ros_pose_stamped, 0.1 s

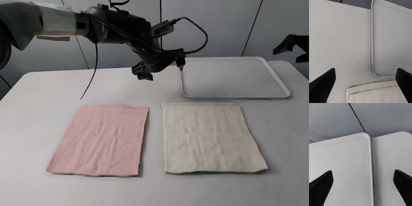R 544 -501 99, 61 26 -75, -4 -94 -35, 99. L 457 -47 109, 47 -34 -82, -4 -93 36, 99. Camera -1 -26 432, 70 3 -72, 0 -100 -5
right_pose: {position: {x: 0.5438, y: -0.5008, z: 0.0991}, orientation: {x: -0.933, y: 0.075, z: -0.311, w: 0.164}}
right_gripper: {position: 0.0994}
left_pose: {position: {x: 0.4573, y: -0.0473, z: 0.1087}, orientation: {x: 0.953, y: 0.026, z: 0.240, w: 0.184}}
left_gripper: {position: 0.0994}

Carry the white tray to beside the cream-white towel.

right_pose: {position: {x: 0.5419, y: -0.4998, z: 0.1083}, orientation: {x: -0.930, y: 0.079, z: -0.311, w: 0.176}}
right_gripper: {position: 0.0998}
left_pose: {position: {x: 0.4588, y: -0.0460, z: 0.1099}, orientation: {x: 0.951, y: 0.027, z: 0.244, w: 0.187}}
left_gripper: {position: 0.0997}
